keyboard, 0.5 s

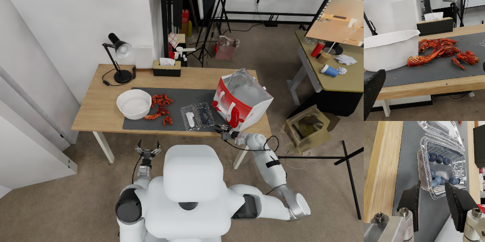R 255 1088 681, -60 47 65, -5 -83 56, 30. L -176 1051 567, 2 7 100, 100 6 -3, 100. Camera 1151, 2 83 56, 100 -2 0

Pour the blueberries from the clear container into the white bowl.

R> a13 f16 w19 q3 l3 x1
